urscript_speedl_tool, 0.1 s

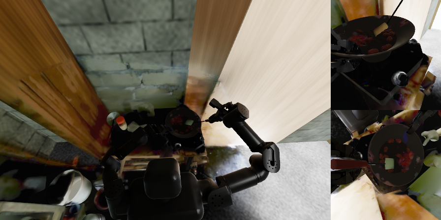R 322 838 561, -34 91 25, 53 -4 84, 17. L 9 984 557, 58 70 41, -58 71 -40, 6. Camera 1179, -2 78 62, 100 3 0

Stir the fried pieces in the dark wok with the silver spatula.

speedl(in_tool([-0.035, -0.040, -0.015, 0.00, 0.00, 0.00]), a=5) # right
rq_move(255) # right
speedl(in_tool([0.000, 0.000, 0.000, 0.00, 0.00, 0.00]), a=5) # left
rq_move(255) # left
